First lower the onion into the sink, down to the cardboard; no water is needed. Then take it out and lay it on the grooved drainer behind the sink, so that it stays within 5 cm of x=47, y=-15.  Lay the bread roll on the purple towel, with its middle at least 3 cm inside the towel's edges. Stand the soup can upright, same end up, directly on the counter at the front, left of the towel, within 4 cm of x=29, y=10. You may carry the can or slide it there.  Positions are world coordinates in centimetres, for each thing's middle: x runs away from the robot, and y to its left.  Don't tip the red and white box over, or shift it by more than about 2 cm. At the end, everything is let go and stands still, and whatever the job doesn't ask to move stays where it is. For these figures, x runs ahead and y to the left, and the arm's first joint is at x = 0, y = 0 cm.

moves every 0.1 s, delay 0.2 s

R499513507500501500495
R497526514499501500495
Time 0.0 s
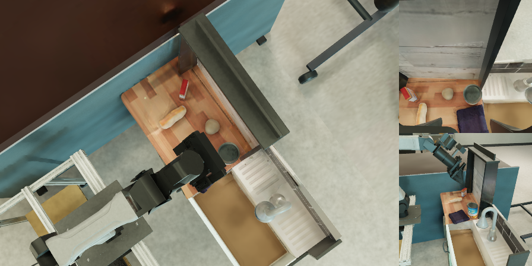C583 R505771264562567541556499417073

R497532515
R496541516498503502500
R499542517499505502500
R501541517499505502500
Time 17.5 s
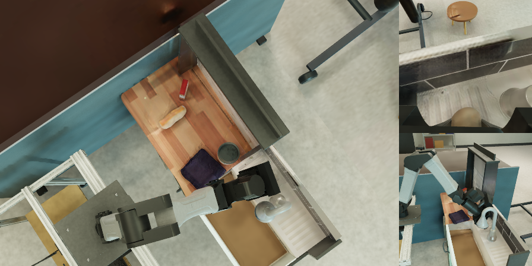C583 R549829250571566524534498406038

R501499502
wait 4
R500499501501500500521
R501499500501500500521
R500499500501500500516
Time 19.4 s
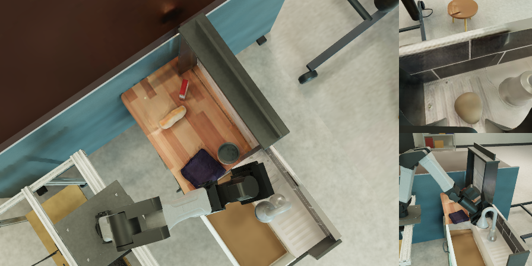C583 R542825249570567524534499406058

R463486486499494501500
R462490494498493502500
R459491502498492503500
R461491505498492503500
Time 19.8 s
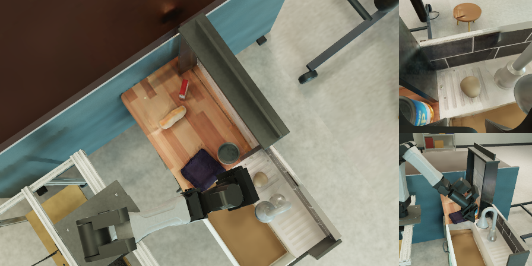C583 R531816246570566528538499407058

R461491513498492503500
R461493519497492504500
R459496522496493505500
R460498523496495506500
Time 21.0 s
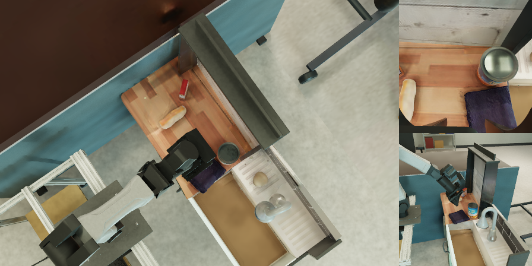C583 R494811270549579537560500420058

R477499527495503504500
R478499526495503504500
R481499525495504503500
R488498518497504502500
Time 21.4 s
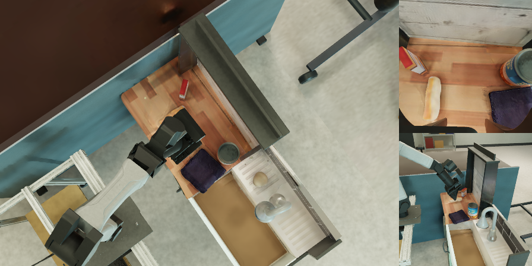C583 R484811281544583535563499422058

R491498515497504501500
R493498512497504501500
R494498513498503500500
R494498513
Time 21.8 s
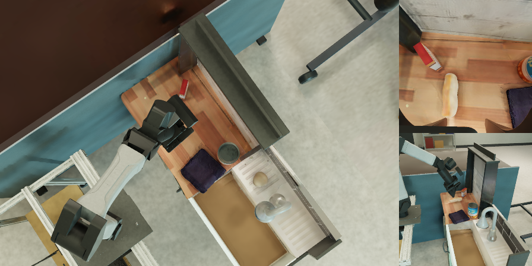C583 R479811287541586531563499422058

R496498510499503499500
R499497509499503499500
R500497509
R500497509499502499500
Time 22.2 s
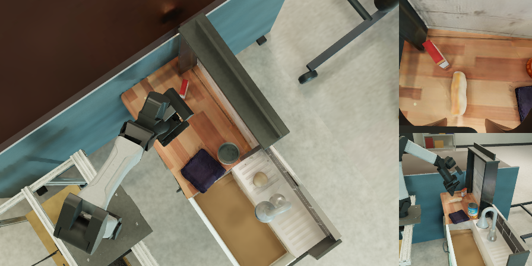C583 R476811290539587530563499422058

R499497509
R500497508
R502497506
R504497504
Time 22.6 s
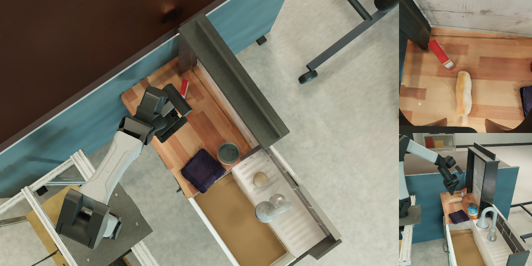C583 R474811292538588529563499422058

R505498503
R505498503
R505497504
R505497504
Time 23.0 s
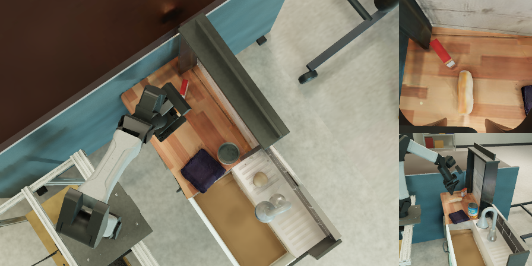C583 R474811293538588528562498422058

R504498503
R502499501
hold
hold
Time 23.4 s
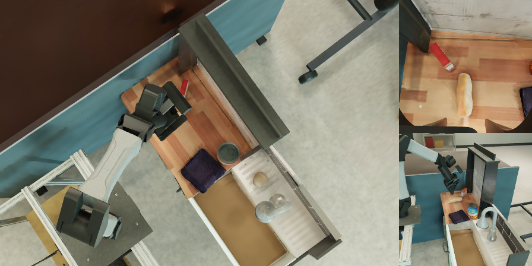C583 R475810293540587528561497421058

hold
R504514505501499500500
R507526509501498500500
R506526507
R505529504499497501500
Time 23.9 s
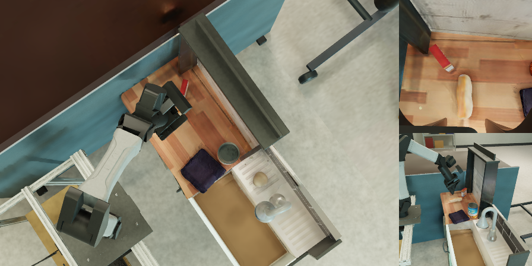C583 R476812295541586529561498421058

R505525504500497501500
R507524506501497501500
R505522504500497501500
R504519502500497501500
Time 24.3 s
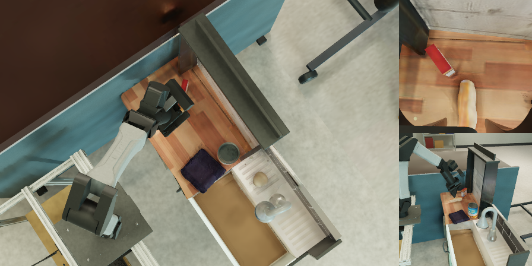C583 R477819297541587529562497422058

R503516501500497501500
R502515500500497502500
R501515499500498502500
R501515498500498502500
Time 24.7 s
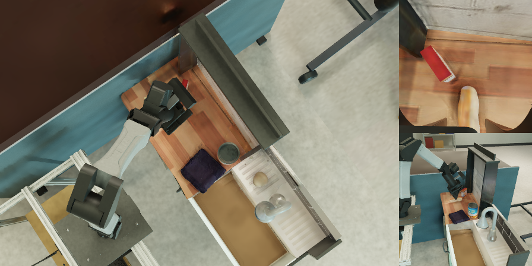C583 R479824299541586530563497423058

R500515497499498502500
R500514497499498502500
R500511496499498502500
R499508495499498502500
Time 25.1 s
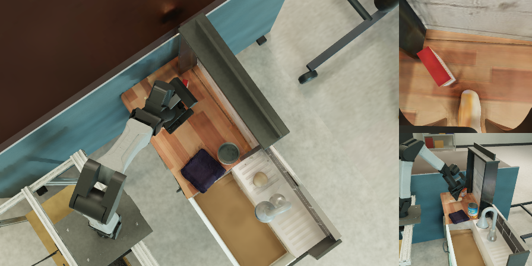C583 R480827300541586530563497423058

R499506495499498502500
R498507494499498502500
R498507494499498502500
R498506494
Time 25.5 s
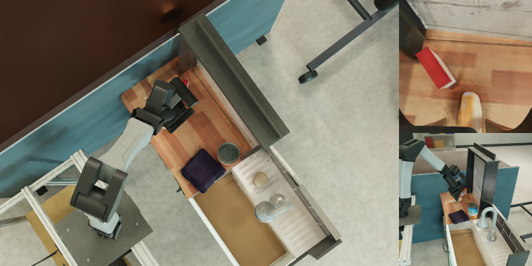C583 R480828301541586531564497423058

R499503496
hold
hold
hold
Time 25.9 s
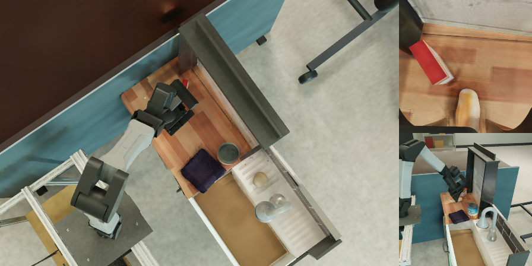C583 R479829299539587530565497424058

hold
R500500500500500500493
R500500500500500500493
R500500500500501500487
R500500500500501500487
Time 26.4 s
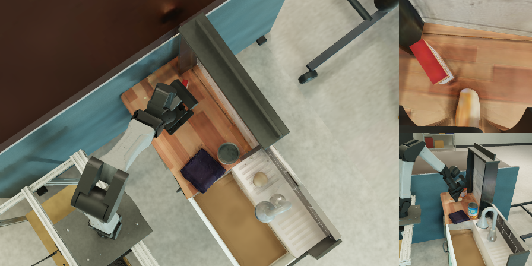C583 R479829299539587531565497424048

R500500500500500500487
R500500500500500500487
R500500500500500500493
R500500500500501500487
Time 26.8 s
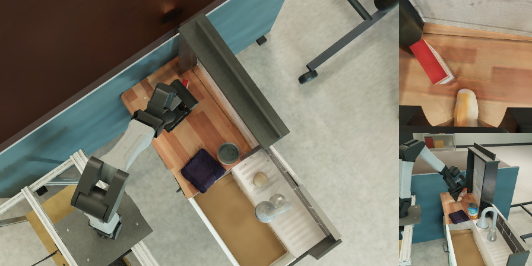C583 R479829299539587531565497424033

R500500500500500500487
R500500500500500500493
R500500500500500500487
R500500500500500500493
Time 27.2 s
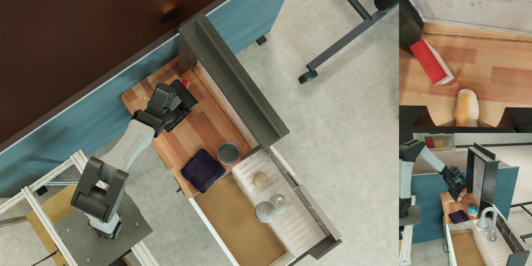C583 R479829299539587531565497424028

R500500500500500500493
R500500500500500500493
hold
hold
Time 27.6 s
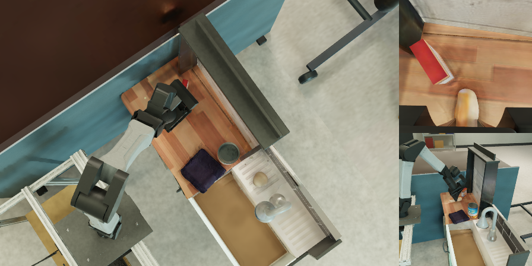C583 R479829299539587530565497424028

hold
R503486496
R505472491
R510466479
R513462471
R516468465
R512481458
R509492455498497501490
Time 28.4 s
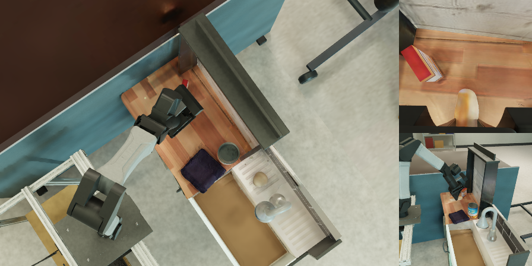C583 R485820292541586531563498422028

R508495456498496501490
R510493459500496501490
R512491461501496500490
R509491473501495499490
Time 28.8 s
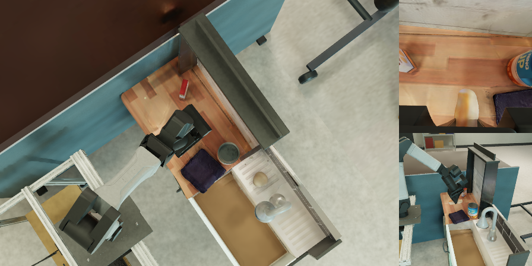C583 R489820276539588528561497421028

R510493474501495499490
R513494472501495499490
R514494471501495500490
R520495474501496499490
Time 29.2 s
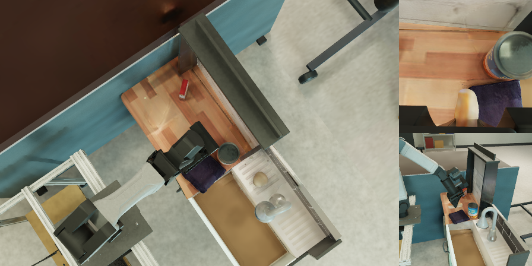C583 R494820266538588528562498421028

R518497482501494499490
R517499488502494499490
R512498496501494499490
R509503502501495498490
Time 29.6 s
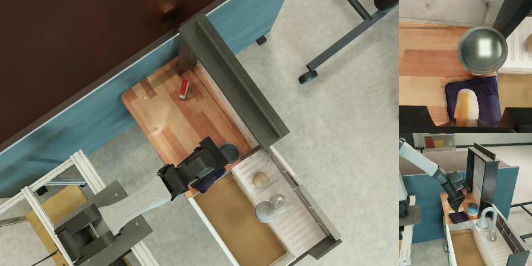C583 R500820256538588528561498421028

R507504505502496498490
R507505506502497497490
R505507504502497498490
R503508503501498499490
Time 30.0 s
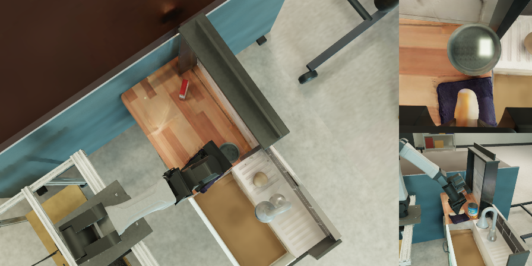C583 R501822256538588529563498422028

R503508503
R504507502
R504506502
R503503501
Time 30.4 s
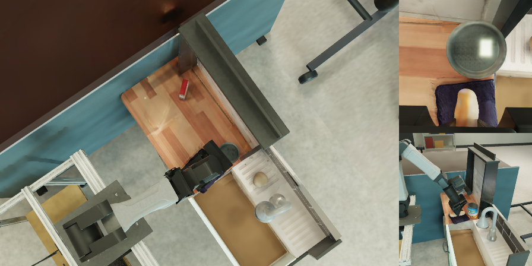C583 R502825256537588529564498423028

R502501502
hold
hold
hold
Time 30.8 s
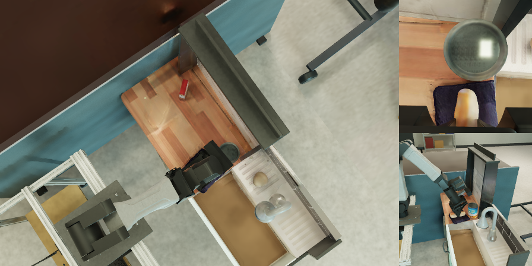C583 R502826256538588530564498423028

hold
R500500501501499500540
R500500500501499500540
R500500500501499500537
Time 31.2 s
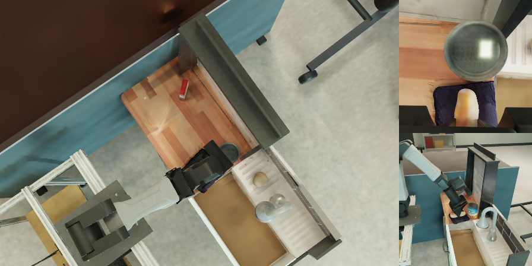C583 R503826256538587530564498423037

R500500500500500500516
hold
hold
hold
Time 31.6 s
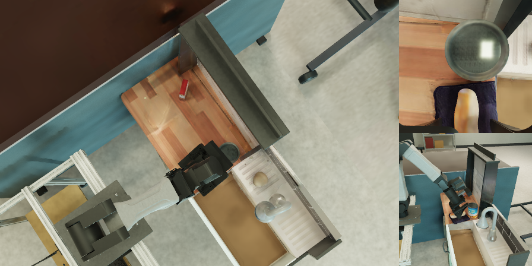C583 R502827256538587531565499424073

R498485498
R496471496
R498460498502501497500
R504451501505503493500
R511456507508506488500
R513465509510508487500
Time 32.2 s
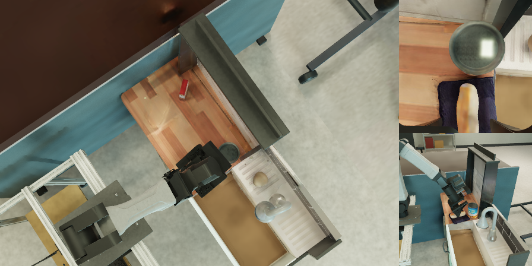C583 R501821256538587531565499424073

R516472511511510485500
R519476512512512484500
R520476514512513482500
R523474516513513480500
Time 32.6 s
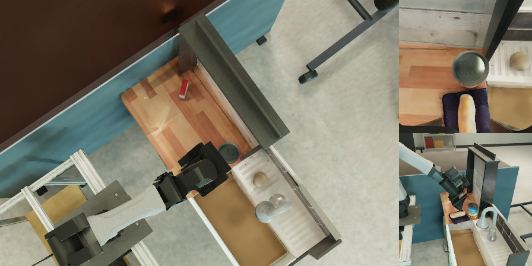C583 R505812258550578537560499420073

R519476512510510484500
R515480506507507488500
R511483503505505492500
R506488501503504495500
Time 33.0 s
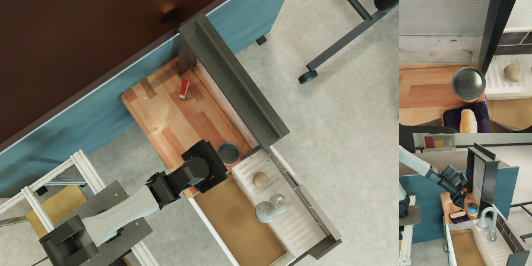C583 R510808262564567538552498415073

R503490500502503497500
R502492499502503497500
R501493500501502498500
R500496500
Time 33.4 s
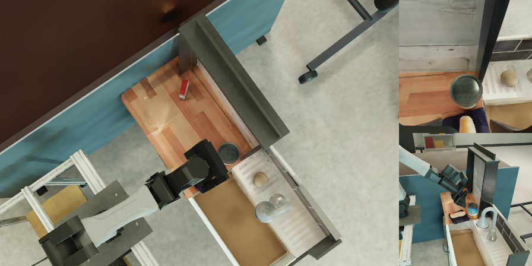C583 R511806262567564538550499414073

hold
hold
hold
R508510506
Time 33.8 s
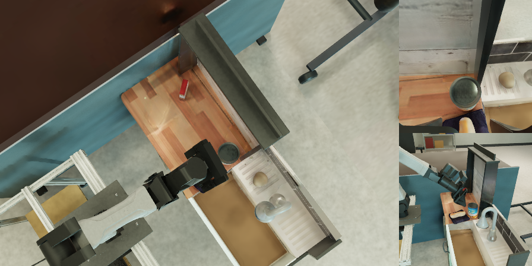C583 R511805262568563538549498413073

R516520511
R516520511
R518520511
R520512513502500497500
